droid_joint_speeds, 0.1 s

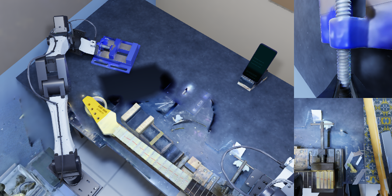R joints -12 78 98 -84 -7 -11, 279 -288 306, 45 2 -90, 1 -100 -2, 98. L joints 47 144 115 -27 31 112, 475 624 36, 71 0 -71, -68 -26 -68, 13. Camera -66 -146 1150, 38 30 -88, 63 -78 0

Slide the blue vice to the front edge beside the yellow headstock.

[0.00, 0.00, 0.00, 0.00, 0.00, 0.00, 0.00, 0.22, -0.25, -0.48, 0.30, -0.06, -0.16, 1.00]
